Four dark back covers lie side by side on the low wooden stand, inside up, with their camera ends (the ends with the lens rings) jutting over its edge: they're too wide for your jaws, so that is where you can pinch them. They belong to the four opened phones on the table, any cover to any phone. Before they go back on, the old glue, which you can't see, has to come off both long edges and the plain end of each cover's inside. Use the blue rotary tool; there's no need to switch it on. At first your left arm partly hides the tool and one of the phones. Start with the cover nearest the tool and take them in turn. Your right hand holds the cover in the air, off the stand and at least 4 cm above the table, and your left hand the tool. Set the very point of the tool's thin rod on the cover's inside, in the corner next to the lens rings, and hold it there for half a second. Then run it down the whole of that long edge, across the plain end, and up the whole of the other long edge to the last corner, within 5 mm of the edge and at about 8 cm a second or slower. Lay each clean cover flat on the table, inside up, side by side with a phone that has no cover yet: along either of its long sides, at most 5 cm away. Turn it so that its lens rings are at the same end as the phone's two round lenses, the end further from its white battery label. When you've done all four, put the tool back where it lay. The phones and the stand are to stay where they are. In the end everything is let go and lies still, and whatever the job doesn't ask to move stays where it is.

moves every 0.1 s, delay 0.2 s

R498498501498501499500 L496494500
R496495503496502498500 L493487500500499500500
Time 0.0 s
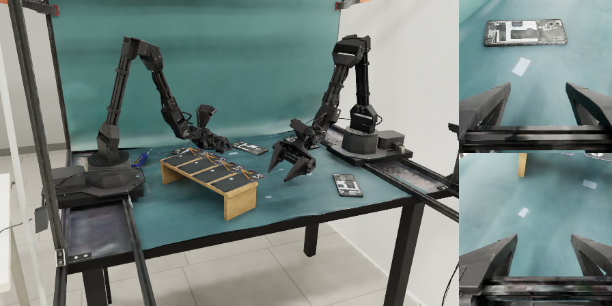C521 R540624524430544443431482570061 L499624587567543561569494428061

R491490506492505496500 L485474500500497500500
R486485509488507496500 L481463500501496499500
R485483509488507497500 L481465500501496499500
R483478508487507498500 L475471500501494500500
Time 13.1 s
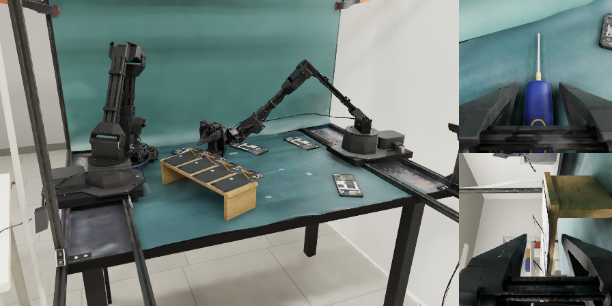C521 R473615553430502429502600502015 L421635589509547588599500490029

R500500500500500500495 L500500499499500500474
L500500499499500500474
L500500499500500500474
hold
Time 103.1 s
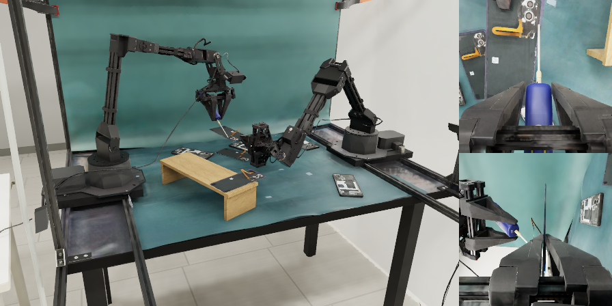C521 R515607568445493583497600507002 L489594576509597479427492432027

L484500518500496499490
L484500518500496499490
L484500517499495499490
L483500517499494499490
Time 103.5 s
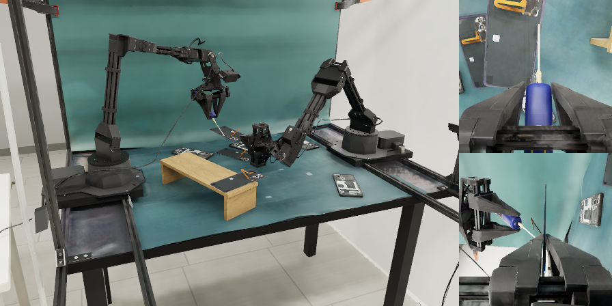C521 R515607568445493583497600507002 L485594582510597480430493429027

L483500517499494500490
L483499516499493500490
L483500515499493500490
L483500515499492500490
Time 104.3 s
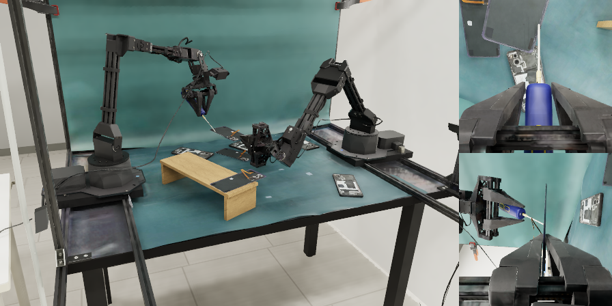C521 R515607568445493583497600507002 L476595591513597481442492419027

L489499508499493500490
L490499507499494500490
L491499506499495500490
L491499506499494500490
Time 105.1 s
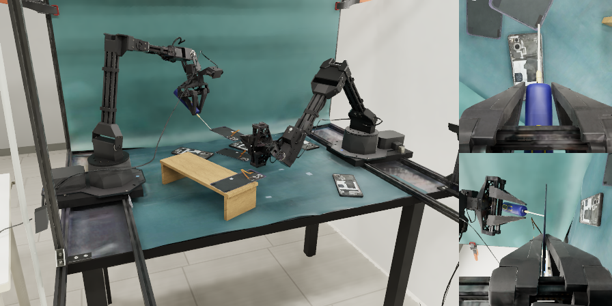C521 R515607568445493583497600507002 L471595595515597482452491413027

L500499499
L501499499
hold
hold
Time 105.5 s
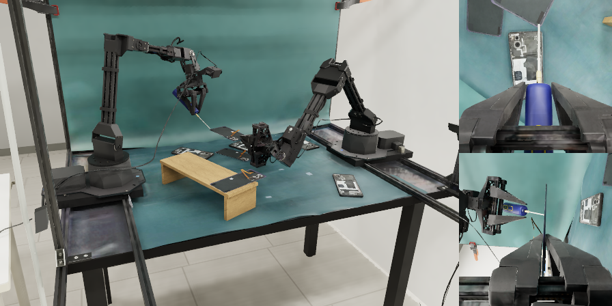C521 R515607568445493583497600507002 L470595596515597482454491412027

hold
hold
hold
hold
L499499499500499502490
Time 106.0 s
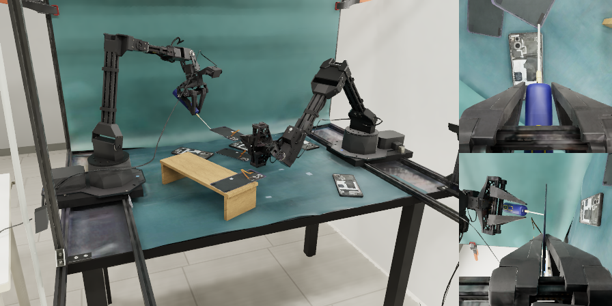C521 R515607568445493583497600507002 L471595595516597481454491412027

L499499499500498503490
hold
hold
L503500500
L505500499
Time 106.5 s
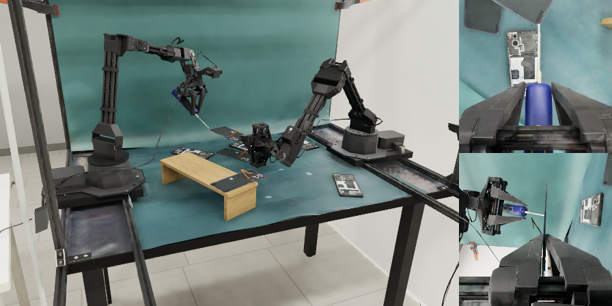C521 R515607568445493583497600507002 L470595595514597481457489411027

L509500501503499499490
L512500503504499498490
L515500504505498497490
L515499505505498497490
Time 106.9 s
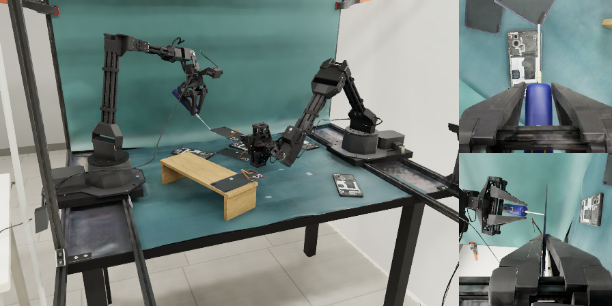C521 R515607568445493583497600507002 L472595596515598484458491410027

L514499506506498497490
L515499507506498497490
L515499507507498497490
L514499507506498498490
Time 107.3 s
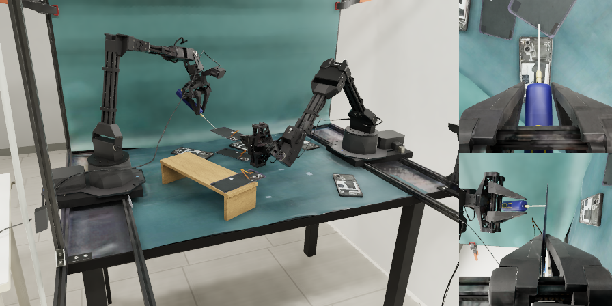C521 R515607568445493583497600507002 L476595598518598489460498408027

L510499505505499498490
L509499505505500499490
L509499505505500499490
L509499505505500499490
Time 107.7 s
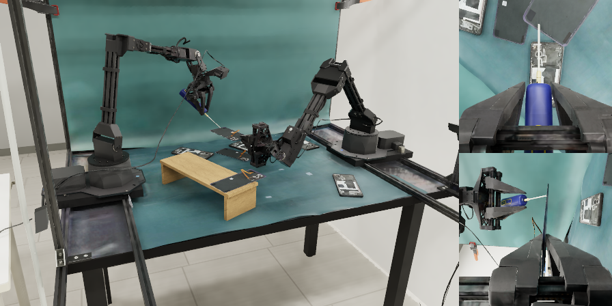C521 R515607568445493583497600507002 L479595599521598496462504408027

L509499505505500499490
L509499505505500499490
L507499504504500499490
L505499502
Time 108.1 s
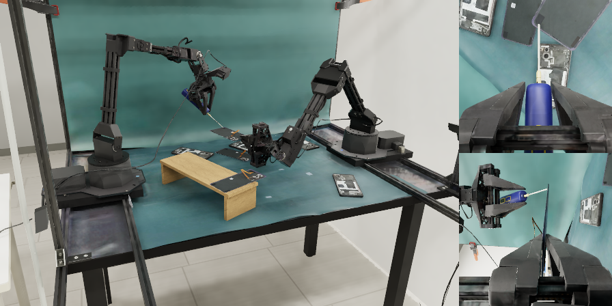C521 R515607568445493583497600507002 L482595601521598501462509408027

L503499501
L502499501
L502499500
L502499500
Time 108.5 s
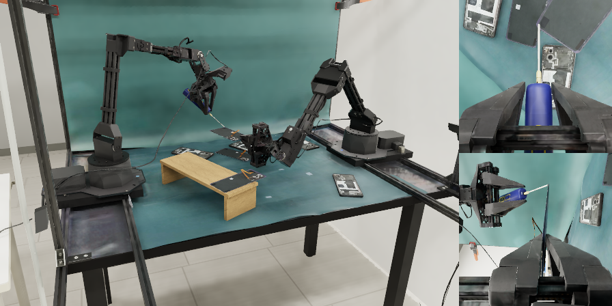C521 R515607568445493583497600507002 L482595601522598502462510408027

hold
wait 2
L503499498501502501490
L506500495501503502490
L510499491501507501490
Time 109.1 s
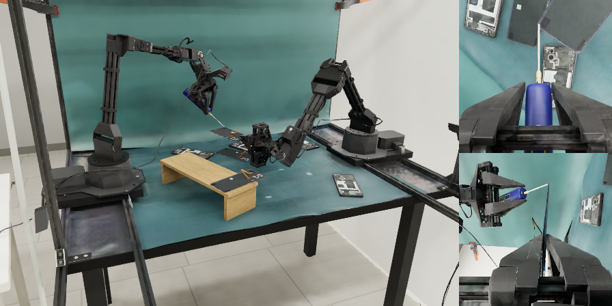C521 R515607568445493583497600507002 L482595601521598502462511408027

L514499488501510500490
L515499488501511500490
L514499489501510500490
L513499489501509499490
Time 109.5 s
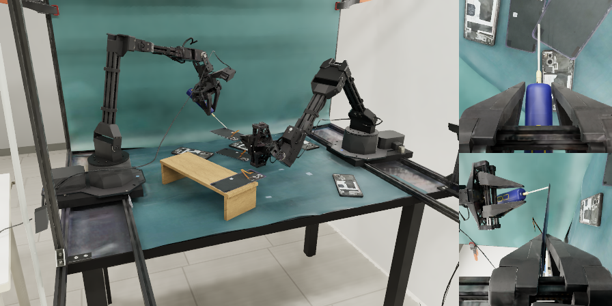C521 R515607568445493583497600506002 L487595597521598502452512413027

L514499488501510499490
L514499487501509499490
L513499487500508499490
L513499486500507499490
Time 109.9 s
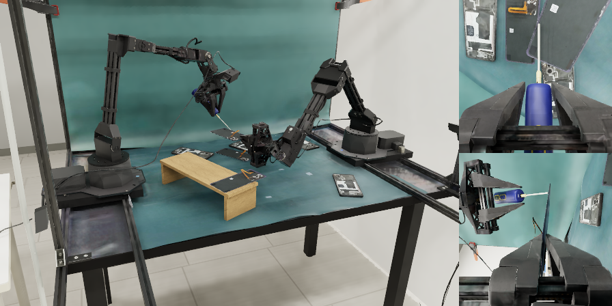C521 R515607568445493583497600506002 L491595593521598501444513418027

L512499486499507499490
L512499486499507500490
L513499486499506500490
L513500485499505499490
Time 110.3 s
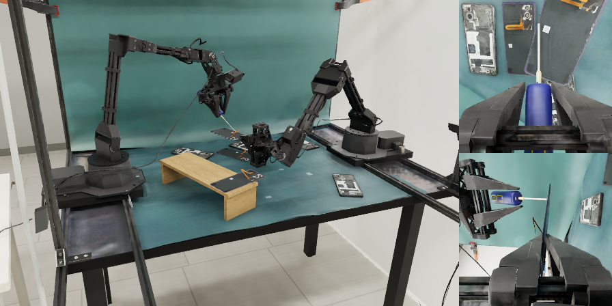C521 R515607568445493583497600507002 L495595588522598499438513423027

L513499486500505499490
L512500486499504499490
L512500486499503499490
L512500486
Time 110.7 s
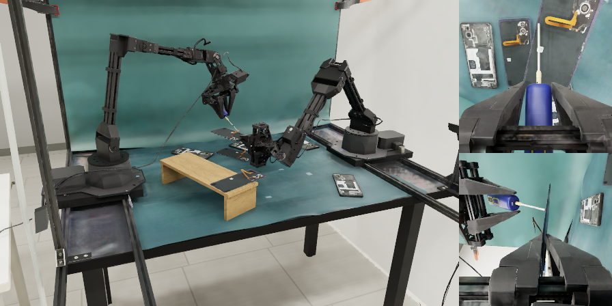C521 R515607568445493583497600507002 L499594583522597497434513426027

L511500486
L508500490
L506500491498500500490
L504500493
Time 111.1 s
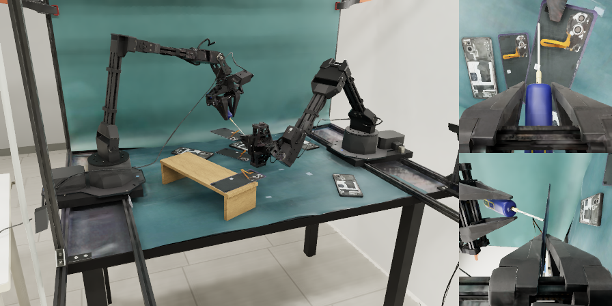C521 R515607568445493583497600507002 L503594578523597496433513427027

L504500493
L505500493
L505500493
L505500494
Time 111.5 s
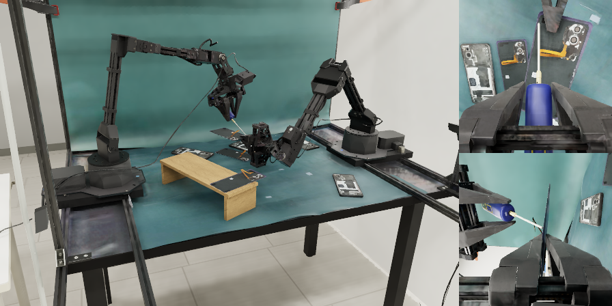C521 R515607568445493583497600507002 L505594576523597495433512426027

L505500493499500500490
L504500493
L503500494
L503500496
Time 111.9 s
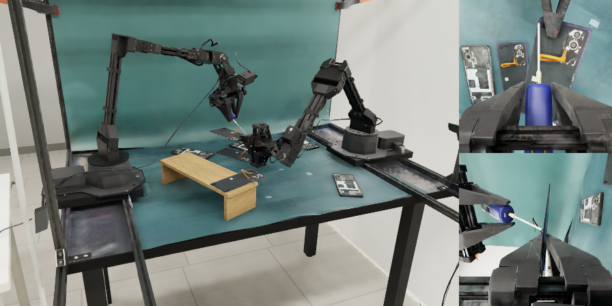C521 R515607567445493583497600507002 L505594575523597495435512425027

L502500496
L502500496
L502500496
L502500496
L502500497
L502500497
L501500497
L501500497
L501500498
L501500498
L501501498
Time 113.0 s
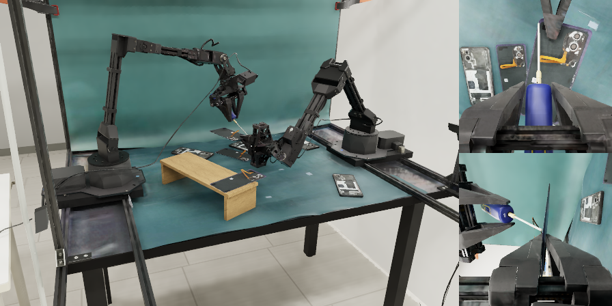C521 R515607567444493583497600507002 L506594575523597495434512426027

L501501498
L501501498
L501501497500503500490
L502501496501505500490
L501501496501505501490
R500500502 L501501496500504501490
R500501503 L501502497
R500500503 L501501498
R500501503 L501502498
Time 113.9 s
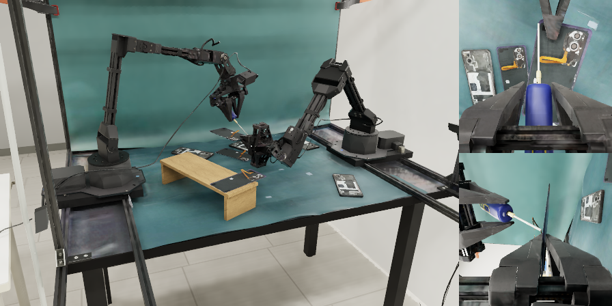C521 R515607566444493582497600507002 L506594574523597495432512428027

R500501503 L501502498
R500501503 L500503498
R500500503 L500503498
R500500503 L501503498
R500501503 L500503499
R500501503 L503494503501501499490
R500500503 L506485507502501497490
R495500505498500499499 L503475516502498496490
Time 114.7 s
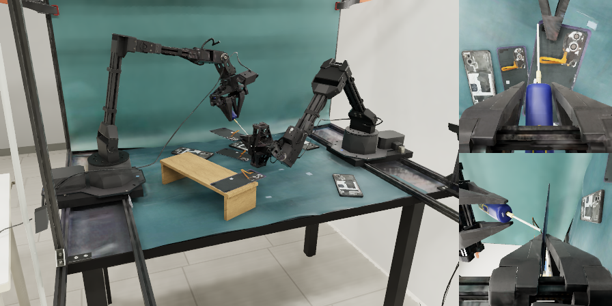C521 R515607567444493583497600507002 L507592574524597495431513428027

R490500505497498498499 L498469526501495495490
R489499502497496498499 L493474530501494496490
R483498499495493497499 L484476538500491495490
R476498498494490495499 L477478543499489495490
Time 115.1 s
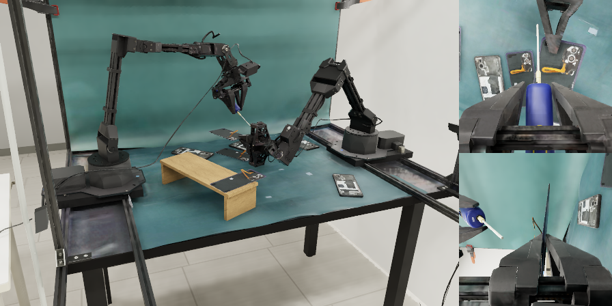C521 R512608570445498583499600502002 L509583576528596494432515428027

R473498500493489494499 L475478544498488495490
R469498502493488494499 L472475544499488495490
R467498502492487493499 L471474541499489495490
R467498501492487493499 L470474540499489495490
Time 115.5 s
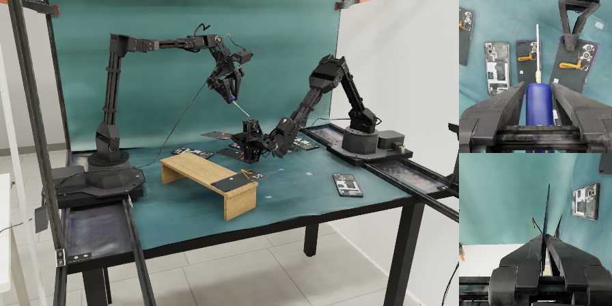C521 R503608573437510577507600493002 L503576586533594492440515422027

R467497500492487492499 L468473539499489494490
R466496499492487493499 L467473538499489494490
R466494497492487494499 L466473536500489494490
R462493499492487492499 L468474532500490495490
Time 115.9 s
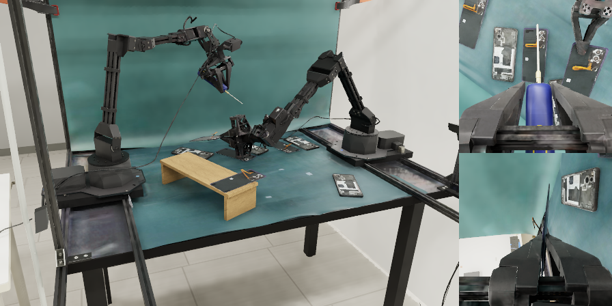C521 R492610577430525567519597485002 L495569594539592491448515416027

R459493499491485491499 L469476529501491495490
R466493498492488494499 L475481524501493496490
R466492500493488494499 L482488518502494497490
R462492498493487492499 L487493513502495499490
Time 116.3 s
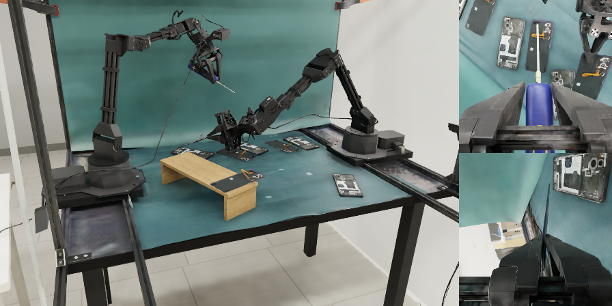C521 R482610580427538557532593479002 L489563600543590492453515413027

R468493495494488493499 L490495512503496499490
R473501496494491495499 L490495511503496499490
R475511495495491494499 L490495512503496499490
R481518491497492495499 L490495511503496499490
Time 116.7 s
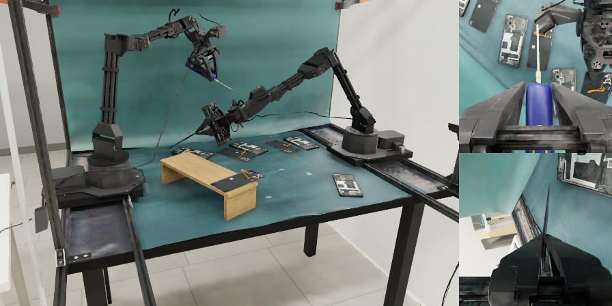C521 R471608583425549545543587477002 L488562600544590492454515413027

R489522491498495498499 L491495510502497499490
R494519489499496500499 L493497507
R495513487500496500499 L496498503
R497509487500496499514 L499498501
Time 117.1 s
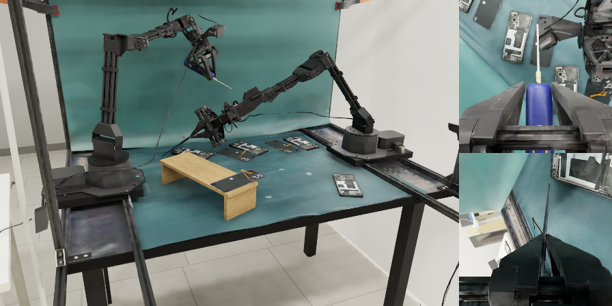C521 R468613584426553541547585475002 L486562603545589494456517412027

R499507488500497498511
R501509487498497496523
R502513486497497494515
R502516486496497492524
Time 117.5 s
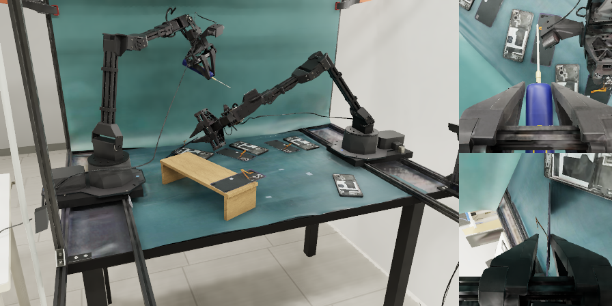C521 R469616584428556540550583474022 L485561603545589495456517412027

R502519487496497492516
R501521488495498492521
R500523489495498492514
R498522489496498493514
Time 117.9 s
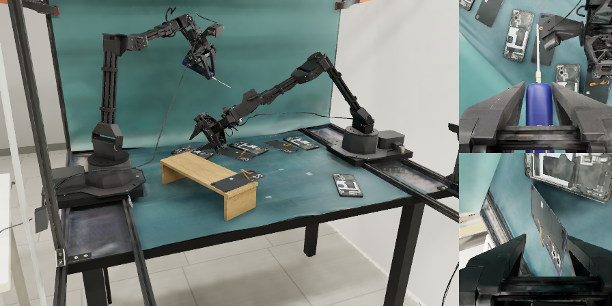C521 R471622582434566537559575470050 L485561603545589495456517412027

R498521490496498494507
R501516489495498491500
R502509488493498488500
R505505487493498488500
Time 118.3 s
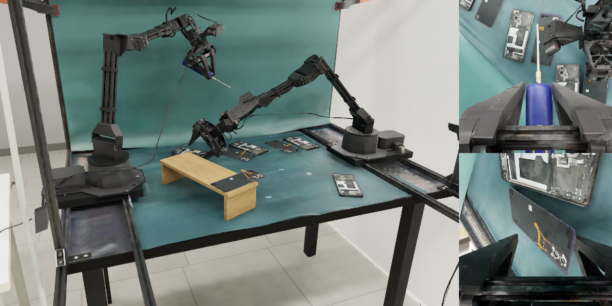C521 R471628582440573534565568467060 L485561603545589495456517412027

R506503486493499491500
R505503485495498494500
R503500486497498497500
R503498487498498498500
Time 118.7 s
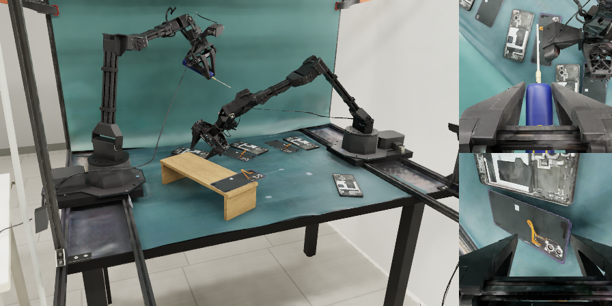C521 R475630581452583528574555462060 L485561603545589495456517412027

R503496486
R502495487499498500500
R500493487499497501500
R499493488499497501500
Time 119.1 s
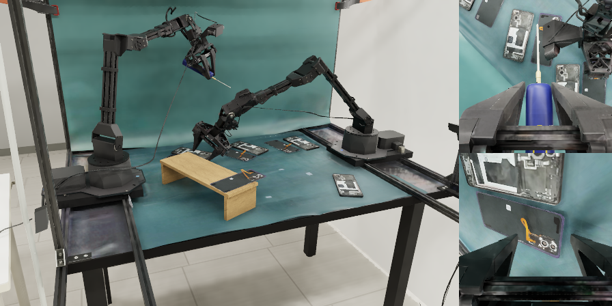C521 R476631580455585527575552460060 L485561603545589495456517412027

R499493488500497502500
R498492488500497502500
R497492488500497502500
R497492490500497502500
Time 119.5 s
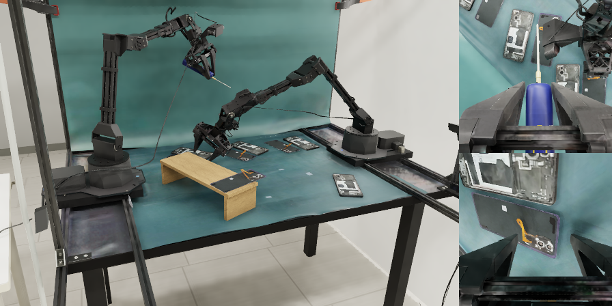C521 R477631580456586526576551460060 L485561603545589495456517412027

R498494491
R498495493
R499497498
hold
